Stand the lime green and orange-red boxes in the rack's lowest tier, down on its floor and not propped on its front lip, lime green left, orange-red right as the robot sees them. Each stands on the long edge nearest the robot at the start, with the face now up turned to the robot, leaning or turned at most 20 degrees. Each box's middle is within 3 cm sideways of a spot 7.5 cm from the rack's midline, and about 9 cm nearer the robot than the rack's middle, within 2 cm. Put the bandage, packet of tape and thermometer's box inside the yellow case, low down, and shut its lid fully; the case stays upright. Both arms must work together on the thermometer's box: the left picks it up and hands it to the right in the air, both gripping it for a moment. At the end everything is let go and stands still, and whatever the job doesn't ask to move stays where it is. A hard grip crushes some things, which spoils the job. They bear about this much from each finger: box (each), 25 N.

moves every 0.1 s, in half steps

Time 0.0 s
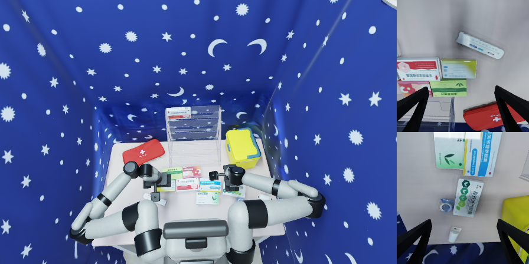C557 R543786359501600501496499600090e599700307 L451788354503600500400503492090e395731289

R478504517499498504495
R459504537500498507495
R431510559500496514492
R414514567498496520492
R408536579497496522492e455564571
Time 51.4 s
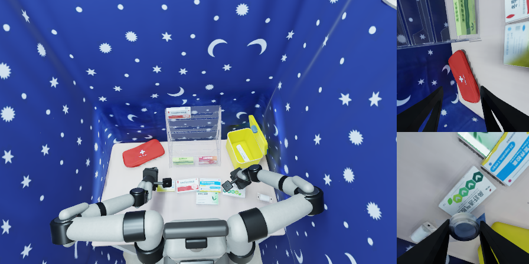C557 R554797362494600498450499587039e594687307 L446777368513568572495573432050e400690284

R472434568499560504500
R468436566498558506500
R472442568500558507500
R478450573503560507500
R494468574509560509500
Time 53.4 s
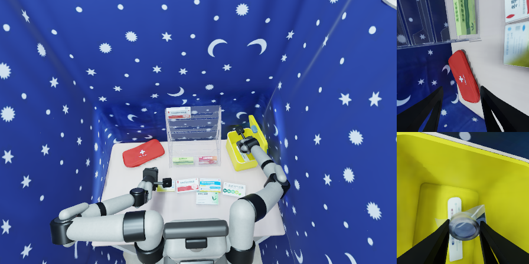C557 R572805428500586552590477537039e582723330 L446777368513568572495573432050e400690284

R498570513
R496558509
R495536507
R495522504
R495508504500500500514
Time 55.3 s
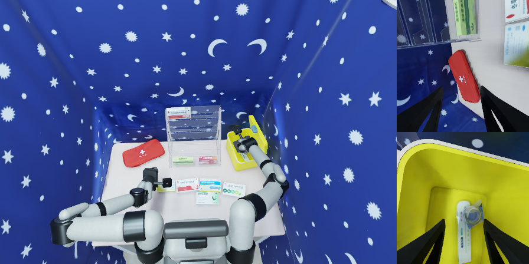C557 R567802428497586551590480538052e582722330 L446777368513568572495573432050e400690284

R476392468
R472410453495492494500
R476426444489484492500
R491460423478470487500
R493484409470458484500
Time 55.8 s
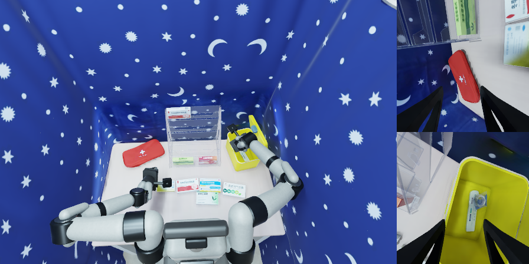C557 R558784415494591541581480555052e589708325 L446777368513568572495573432050e400690284

R497500407465456483500
R498502416469458485500
R502506411468456483500
R509510401465454480500
R528524390464458475500
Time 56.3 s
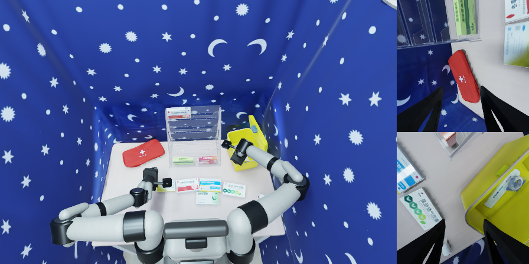C557 R557787393497599513553491584052e589697321 L446777368513568572495573432050e400690284

R546534386467460470500
R568548389474472467500
R580554397480480466500
R590560404485488465500
R594562405485492465500e515526486
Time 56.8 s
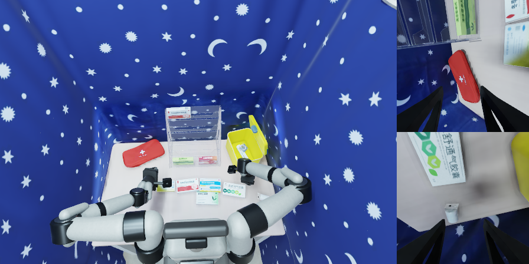C557 R576801366528596493528499596052e590695317 L446777368513568572495573432050e400690284

R589564418490492469500e514536490
R584574412488494472500
R562564436493496483500
R546548469498500489500
R523532484
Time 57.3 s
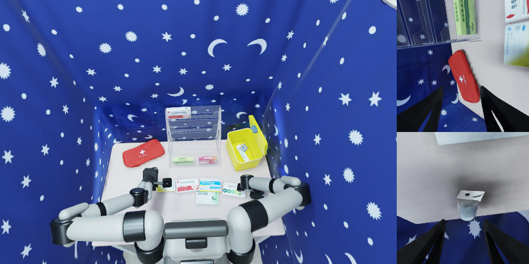C557 R590815350543589487525502597052e592703316 L446777368513568572495573432050e400690284

R515520496
R503510502
R502504501
hold
hold
R507516505502496501500
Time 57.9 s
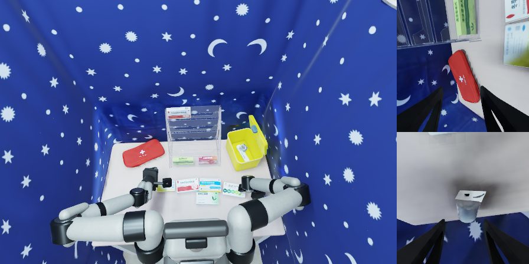C557 R593818350544589488525501597052e592705316 L446777368513568572495573432050e400690284

R511530508
R519538501
R516538494
R511528495
R508518496
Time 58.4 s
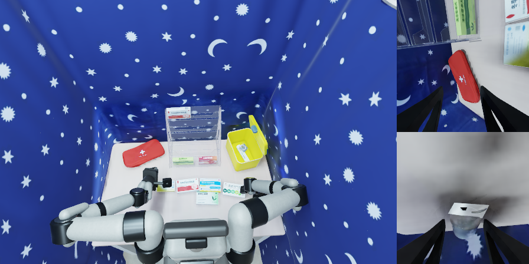C557 R596825350544589488524501597052e592709317 L446777368513568572495573432050e400690284

R502508501500498500495
R502502501501498498495
R500502500500498500492
R501502498500498500492
R501500496500500500492
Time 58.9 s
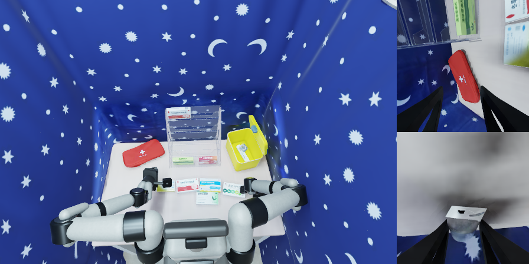C557 R596826351544589489523501597040e592710317 L446777368513568572495573432050e400690284

R502500497500500500492
R501500498500500500492
R501500498500500500492
R501500498500500500492
R501500498500500500492
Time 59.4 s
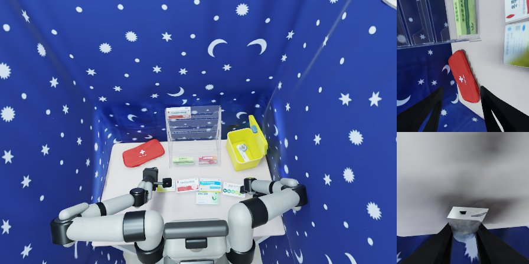C557 R596826351544589489523500597029e592710317 L446777368513568572495573432050e400690284

R500500500500500500495
R499500502500500500495
R500500500500500500506
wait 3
R494482498
R488466499
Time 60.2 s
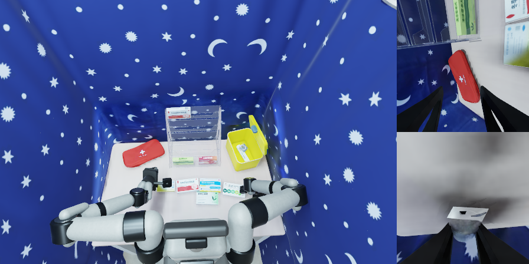C557 R595824351544589490522500597029e592709317 L446778368513568572495573432050e400690284

R476440513503506502500
R474422523507514505500
R460418557516528512500
R449422589526540518500
R443426609529544521500
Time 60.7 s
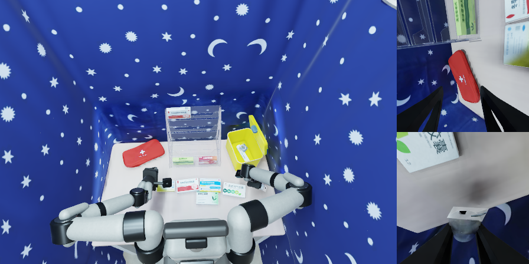C557 R585805366533594495543490590029e593702316 L446778368513568572495573432050e400690284

R444434597528544520500
R445442589525544520500
R442444593526544523500
R441442598526544523500
R440444595527542521500
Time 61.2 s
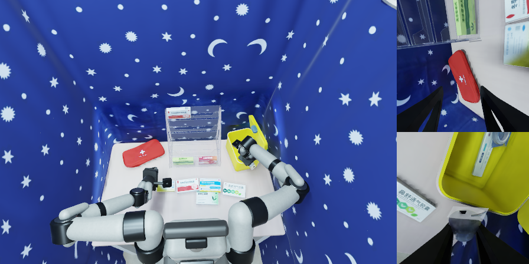C557 R572787393516598512577481560029e591707322 L446778368513568572495573432050e400690284

R452468581521536519500
R465492573516530516500e467516536
R501538557509520509500e469510530
R524566546505508506500
R536584535
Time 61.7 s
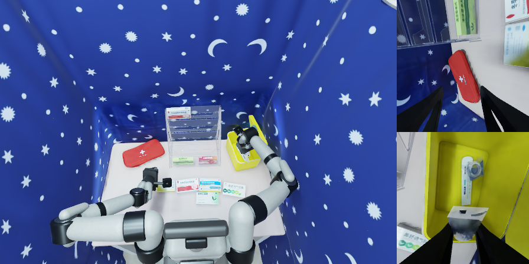C557 R572790410510597522589481542029e585714329 L446778368513568572495573432050e400690284

R542600524
R526602516
R508594513
R496574509
R493560507
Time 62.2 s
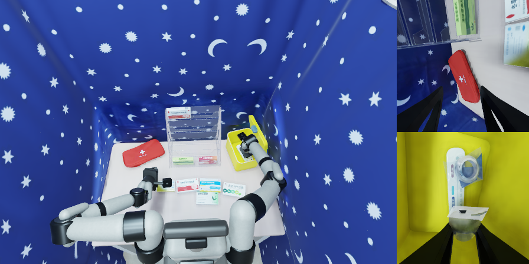C557 R579812414510597521589482542029e578723333 L446778368513568572495573432050e400690284

R492538504
R492522504
R492510504499500502516
R493504503499500502516
R493502500499500502510
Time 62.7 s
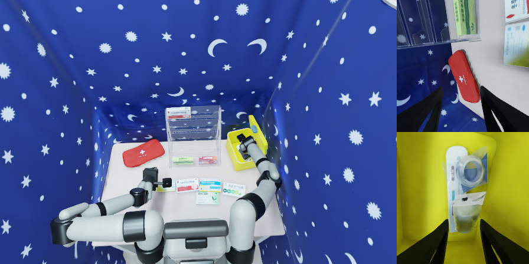C557 R579816415510597521589481542043e576725335 L446778368513568572495573432050e400690284

R494500501
R494500501
R494500501
hold
hold
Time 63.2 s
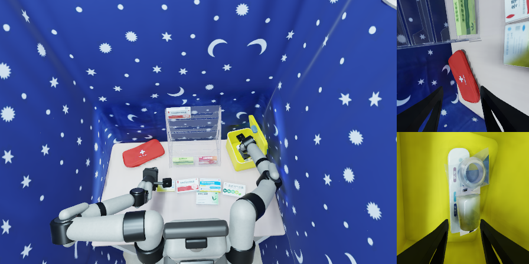C557 R578816415510597521589482542043e575725335 L446778368513568572495573432050e400690284

hold
hold
R496476495
R492452490
R486420488
R494400484
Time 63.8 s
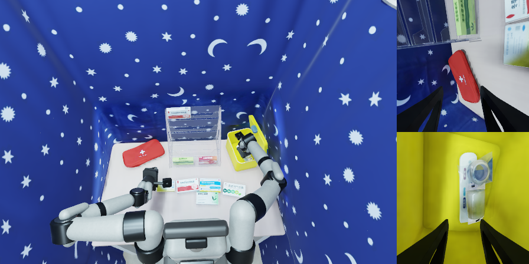C557 R573806413507598519589485542043e580721333 L446778368513568572495573432050e400690284

R476390471
R458386463
R455404466499482494500
R468420475497468490500
R481440479492450484500
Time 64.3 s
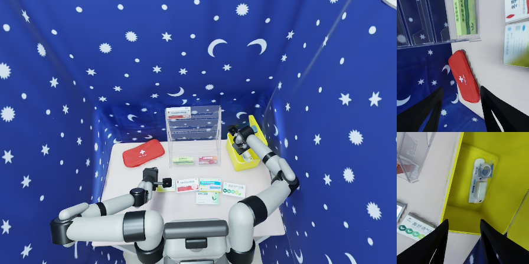C557 R563782406509598519580482557043e585708328 L446778368513568572495573432050e400690284

R478452482488436482500
R479456488488428482500e482404485
R482448497493426483500
R487452501493434485500
R488464496492444487500
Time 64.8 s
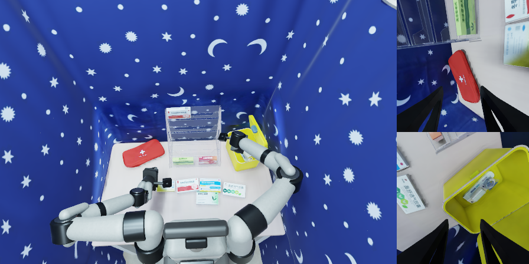C557 R558775403512598515535482592043e582690325 L446778368513568572495573432050e400690284

R496472492490444483500
R494476488488438482500
R495472489488430479500
R501466491487424476500
R512468489487424474500
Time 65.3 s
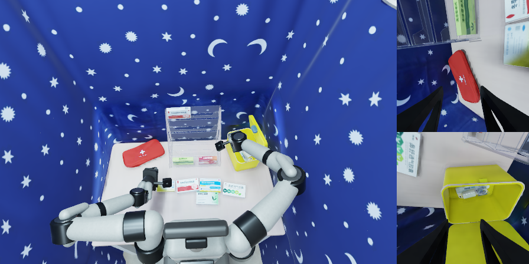C557 R554768401521597515467493594043e580680320 L446778368513568572495573432050e400690284

R520468489486426471500
R530468492489428468500
R539468493490428466500
R547468492491430464505
R553468494492430463505e511484474
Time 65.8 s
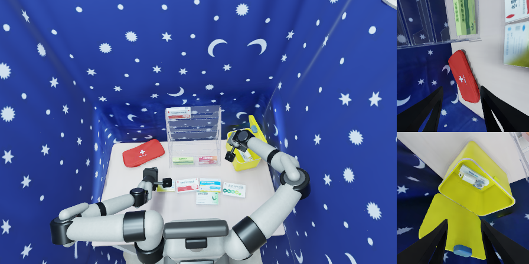C557 R561760398537589525417520552046e580674314 L446778368513568572495573432050e400690284

R557468496494430464505e512486472
R559470495494430464500
R556466498496430463500
R561470494496430461500
R556484493494438467500
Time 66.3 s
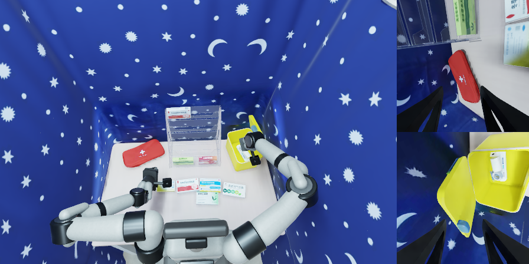C557 R576752399543575549415552496049e582671308 L446778368513568572495573432050e400690284

R550492498492448473500
R540510506494468484500
R530526509496482492500
R519528508497492498500
R517528500
